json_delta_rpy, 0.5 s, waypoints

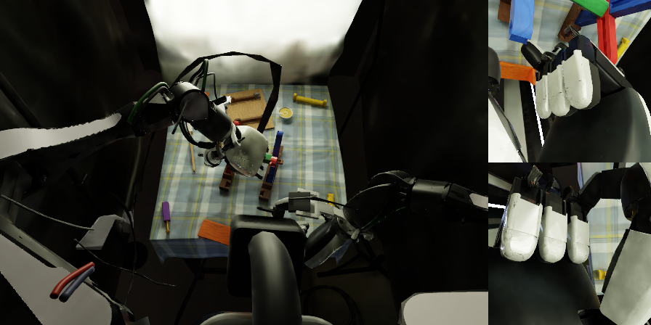R 233 -44 122, 70 42 -57, 70 -24 68, 16, tips 45 94 66, 46 51 71, 24 75 6, 38 73 -9, 50 73 -26. L 351 82 114, -25 42 -88, -8 -91 -41, 25, tips 38 -98 72, 39 -46 74, 23 -73 11, 38 -73 -4, 48 -73 -18. Camera -12 25 755, 50 1 -86, 3 -100 1

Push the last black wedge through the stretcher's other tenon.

{"right": {"position": {"x": 10.4, "y": 0.0, "z": 50.9}, "rotation": {"roll": -10.4, "pitch": -29.7, "yaw": 18.0}, "grip": 0.00}, "left": {"position": {"x": 1.5, "y": -1.1, "z": 2.1}, "rotation": {"roll": -0.4, "pitch": -0.4, "yaw": 0.1}, "grip": 0.33, "thumb": {"thumb_x": 0.0, "thumb_y": 0.1, "thumb_z": 0.0}, "index": {"index_x": 0.0, "index_y": -0.6, "index_z": -0.2}, "middle": {"middle_x": 0.0, "middle_y": 0.0, "middle_z": 0.1}}}
